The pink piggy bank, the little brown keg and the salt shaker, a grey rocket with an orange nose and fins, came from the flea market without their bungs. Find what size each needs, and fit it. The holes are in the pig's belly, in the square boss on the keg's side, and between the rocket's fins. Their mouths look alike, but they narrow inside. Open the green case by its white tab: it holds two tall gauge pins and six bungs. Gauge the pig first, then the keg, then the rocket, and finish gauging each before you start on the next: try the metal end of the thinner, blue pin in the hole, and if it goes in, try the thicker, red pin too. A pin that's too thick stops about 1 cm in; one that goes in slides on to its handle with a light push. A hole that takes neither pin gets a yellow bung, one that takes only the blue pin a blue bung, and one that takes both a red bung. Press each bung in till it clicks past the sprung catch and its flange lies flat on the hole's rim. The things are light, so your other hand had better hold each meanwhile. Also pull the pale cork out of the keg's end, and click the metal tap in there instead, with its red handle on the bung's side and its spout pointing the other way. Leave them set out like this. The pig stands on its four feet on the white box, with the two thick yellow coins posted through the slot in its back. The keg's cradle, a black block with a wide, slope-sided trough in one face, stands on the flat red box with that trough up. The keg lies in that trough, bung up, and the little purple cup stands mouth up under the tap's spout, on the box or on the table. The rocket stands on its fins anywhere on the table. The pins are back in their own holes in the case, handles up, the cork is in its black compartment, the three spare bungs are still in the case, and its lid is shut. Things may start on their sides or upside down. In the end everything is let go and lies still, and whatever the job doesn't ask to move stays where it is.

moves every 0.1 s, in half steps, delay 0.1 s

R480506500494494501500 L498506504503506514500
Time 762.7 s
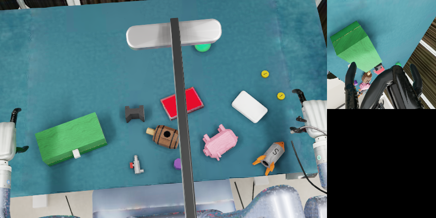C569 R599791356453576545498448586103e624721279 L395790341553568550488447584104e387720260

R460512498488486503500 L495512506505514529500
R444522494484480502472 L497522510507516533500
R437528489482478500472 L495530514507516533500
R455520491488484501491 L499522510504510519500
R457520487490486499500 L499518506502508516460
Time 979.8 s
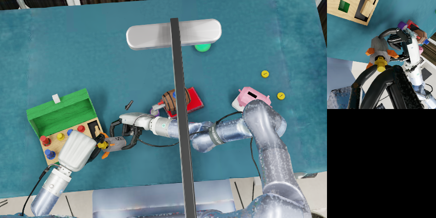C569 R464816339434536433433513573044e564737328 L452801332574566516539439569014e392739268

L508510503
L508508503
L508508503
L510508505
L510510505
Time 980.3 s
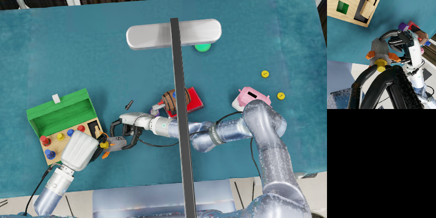C569 R464816339434536433433513573044e564737328 L454803333574566516539439569014e394741269

L510510503
R498498496 L510510503
R496494496 L510512503
R492494495 L500500500
R491492493 L500500500
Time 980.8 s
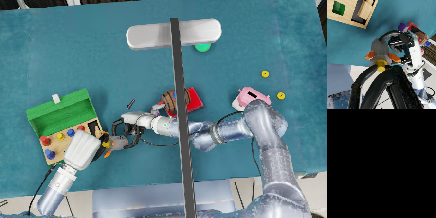C569 R465817340435537434433513573044e564737328 L455805334574565517538439569014e395743269

R491492493
R495496493 L502504500
R495496493 L504504500
R495494493 L500500500500500500519
R495494493 L498498498500500500519
R495496493 L494496497500500500511
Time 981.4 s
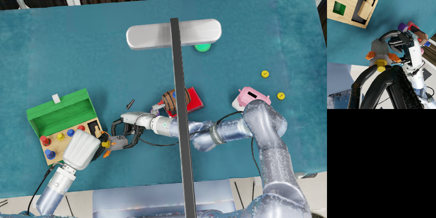C569 R465816339434536434433513573044e564737328 L455804334574565517538439569016e394742269

L492494497500500500505
L486490497
L483484494
R509500509515496495490 L479482494
R517498514529490493490 L479482494
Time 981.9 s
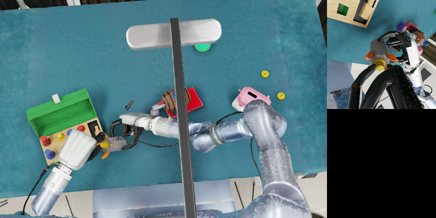C569 R464816339435538434432511572044e564736328 L452801334574565517538439569020e393739269

R533490528533488491490 L486490495
R551488533533488489490 L496498496
R563488535531490489490
R570488527529490491490
R554492520521494492490
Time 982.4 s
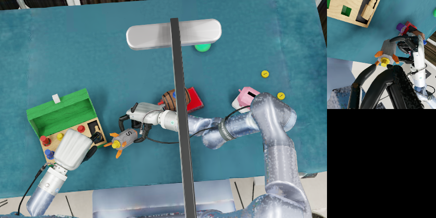C569 R475813344447561441424497565044e569728330 L450799333574565517538439569020e392737268

R555490514519494492490
R566488507523492492490
R567490511523494492490
R564490503521494492490
R569486497523492492490
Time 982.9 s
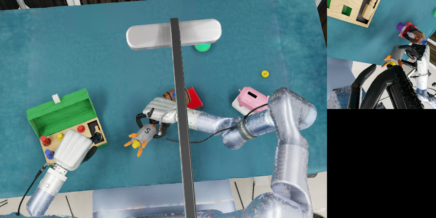C569 R490811346455575451419490558044e578721330 L450799333574565517538439569020e392737268

R569488495521494492490
R569486493523494492490
R570484487523494492490
R564488489521496492490
R562486484523494492490
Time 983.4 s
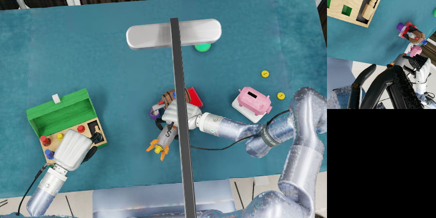C569 R506807344464587465414484549044e589715326 L450799333574565517538439569020e392737268

R567484479525492491490
R554488484519496492490
R554486482523494492490
R561480476531492491490
R542488484519496494490
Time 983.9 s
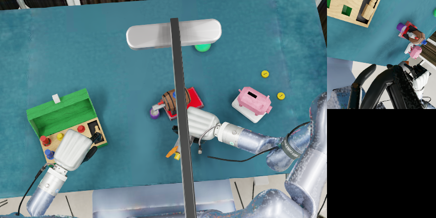C569 R520803339473595484410481539044e598711321 L450799333574565517538439569020e392737268

R534488485519496494490
R542484480531492491490
R545484475531492489490
R538484480531494489490
R530484483533494491490
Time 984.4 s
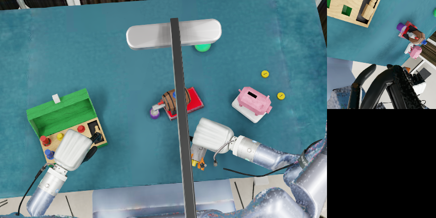C569 R530799334481598508406480527044e606710314 L450799333574565517538439569020e391736268

R526488485533492489490
R515490488531492489490 L483494510501500514500
R509492489533494491490 L468488521501500528500
R503494492531494493490 L455486542501500530500
R501498494529494493490 L454492554499500526500
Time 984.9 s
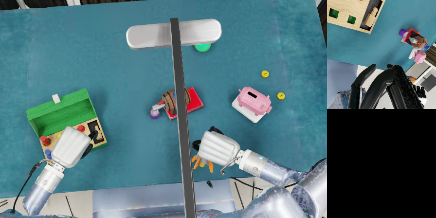C569 R534795332489592538402482513044e611715308 L445798335565574517546444569020e390731270

R500498498521496494490 L470494539500500518500
R498500498517498496490 L470496539500502516476
R498500502523496494490 L461498550498502518476
R496502500523496494490 L452494559500500520500
R496504502521496494490 L454496558500502518500
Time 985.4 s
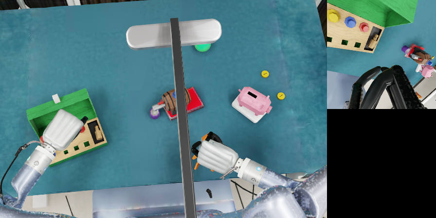C569 R534795332492582556401486506044e613722304 L436798347551584516556453569000e389722276

R494506501521496496490 L454498558500502518500
R494506503523496494490 L454496559502502518500
R496504502514498497490 L470496539501500512500
R496506502514498497490 L468498539501500514500
R496508504523498494490 L461502548500502516500
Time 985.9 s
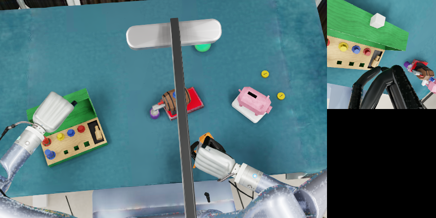C569 R532796332493571570400490500044e613730302 L425798359539591515562462568000e391717282

R494510501523496494490 L452500559500504520500
R496506502512498497490 L474502536501502512500
R498510502517498496490 L478504536501504514500
R496514504525496495490 L471510545498504518500
R494516501523496496490 L469506549500504518500
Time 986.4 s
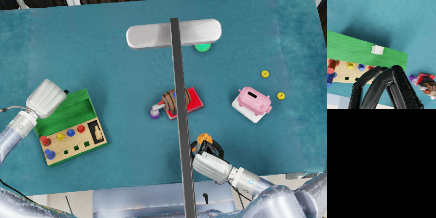C569 R531799333494558581400495496044e612737299 L415799370526596514569471567000e393717288

R496516502523498496490 L482512538500504516500
R498518502521498496490 L487514533500504516500
R498516500519498496490 L491512527501504514500
R498510502516498498490 L492510523499504512500
R498508500508498499490 L499506514499502508500
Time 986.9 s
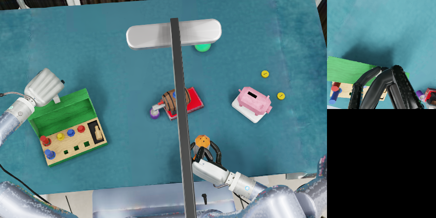C569 R530803334493542590400500493044e609746296 L410802379513598514574481565000e397718294

R500508500510500497490 L501504510501502508500
R500512500512500497490 L499506510499502510500
R500516500512498497490 L499506512499504512500
R500514500514498497490 L499508512501504512500
R500514500514500497490 L499508512501504512500
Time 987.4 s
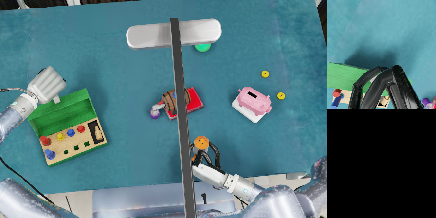C569 R530806334493533594400503491044e606751294 L409804382504599513577489563000e398718296

R500510498510500499490 L501508508499502510500
R500504498 L501502506
hold
L500496504
L498496502
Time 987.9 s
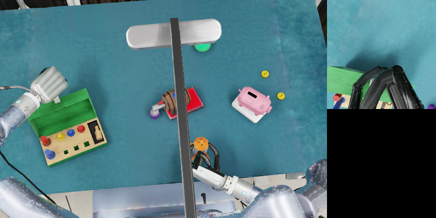C569 R530808334493528596400504491044e604755292 L409805383498599513578493562000e399718297

L500496502
L500496502
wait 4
R502510500502500502490 L501512494
R502520498502500504490 L501524486500498498500
R500520498 L504530480
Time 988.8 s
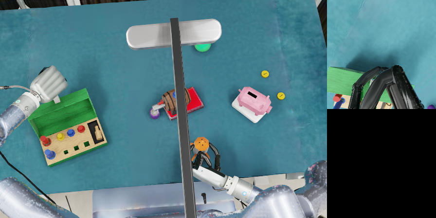C569 R530809334493527596400503492044e603756291 L409806383498599514578493562000e399718297

R498518498 L506528483
R500516498 L513496471
R500512498 L518466458
R500506498 L509468471
R500504500 L511470469
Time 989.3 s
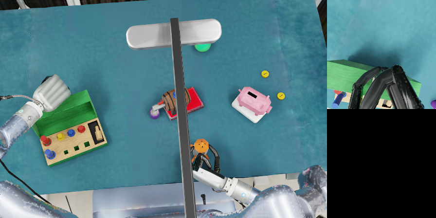C569 R530813334493527596400503492044e600760289 L412805376499599513578493562000e396715293

R498504498 L517466454
R498504498500500500524 L522466442
R500502498500500500524 L524470440
R501500494500500500519 L525480436
R501498490498500500507 L525488434
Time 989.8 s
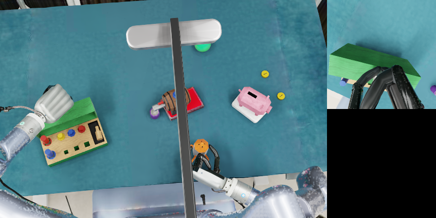C569 R530813333493526596400502492053e599760289 L417798363498599514578493562000e392705285

R502496482498498500505 L525498432
R504498476 L525504432
R503496472 L525516432
R503494472 L525524434
R507492471493506513500 L525536436
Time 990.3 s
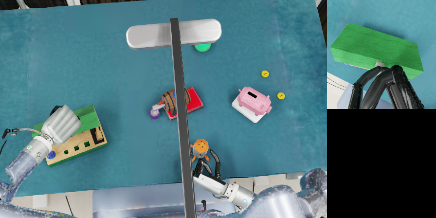C569 R530811328492526596400502491055e601760287 L424798347498599514578493562000e389704277

R511488469485512525500 L525542438
R515480475483514530500 L522548442
R522476484483514530500 L522550448
R528472497483514530500 L518548458
R534468506483514530500 L518544462
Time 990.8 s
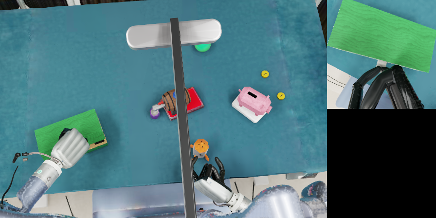C569 R534806323494537593402478502055e602761279 L429809333498599514578493562000e387714271

R544464521483514528500 L512530477
R549462529483514528500 L505520490
R552462538483514526500 L502504498
R552462540483514526500 L505494494
R539474530490510517500 L503492494
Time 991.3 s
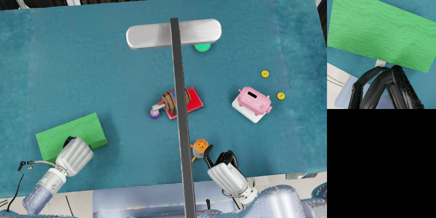C569 R545797328492550586413454519055e606757279 L431814330499599513578492562000e387720269

R537476532490508515483 L501484492
R544472539486508519483 L503474488
R546470541488510517493 L501474488
R546474541488510517500 L491474489
R550474545488510519500 L485472492
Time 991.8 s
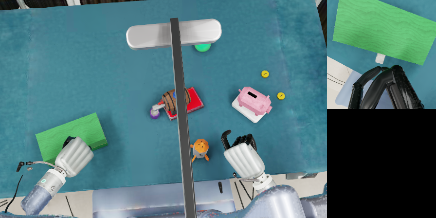C569 R555790337489558581424443531044e612750281 L432808328499599513578492562000e387715268

R551474548488510517500 L483472494
R549476547488508517500 L475470491502502502540
R551478550486508517500 L467466489504502504540
R553478550486510517500 L461466488506504505540
R553482550486510517500 L463470488502502502540
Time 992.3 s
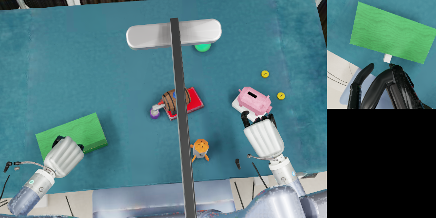C569 R567783348483565574438435543044e616740285 L425800326498599515578492562034e387706267

R553488552486510517500 L463472488498498500536
R553488554486510517500 L463472490498498498519
R553492554486508517500 L469476493500500500508
R553494554486510517500 L475478493498500502500
R551498552486510515500 L479480492
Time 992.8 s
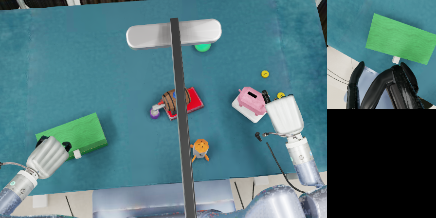C569 R580780361476571567454431556044e619731289 L417793324499599514578492562071e388697265

R549502551484510516500 L488488497
R551508554482510516500 L498498498
R545508549484510514500
R543514549484510516500
R543522553482510520500
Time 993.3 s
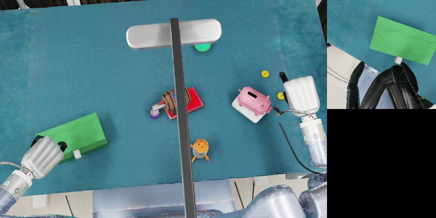C569 R591782374469575558470434569044e619725293 L414791324498599514578493562071e389694265

R536518544487510513500
R528524543485510512500
R527536549480512520500
R522528539484510514500
R514534538484510514500
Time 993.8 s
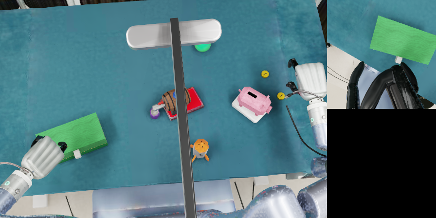C569 R599788385462578550487442580044e617724297 L414791324498599514578493562072e389694265

R511548545480512520500
R507538533484510514500
R499540530485510512500
R496552538480514518500
R493542529484510514500
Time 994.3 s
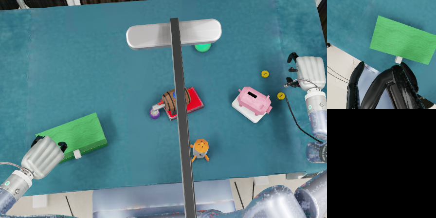C569 R601798394456579542502454589044e614726302 L415791323498599514578493562072e389694265

R489542527482512514500
R487554533478516518500
R483542524484510516500
R480544522484512516500
R481550524480516516500
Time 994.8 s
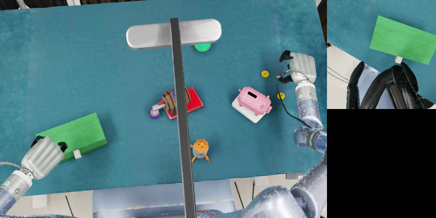C569 R598810401449578536517469593044e609730308 L415791323498599514578493562072e389694265

R478538520484512514500
R486530515487512513500
R489530513485512512500
R483530510487510513500
R487524511489508509500
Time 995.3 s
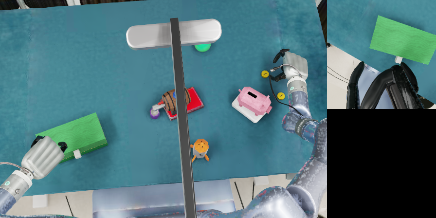C569 R595819405444577531530484594044e603733313 L415791323498599514578493562072e389694265

R491520507489508509500
R493516505491510509500
R496516504491510507500
R494516501491508507500
R494514501493506507500
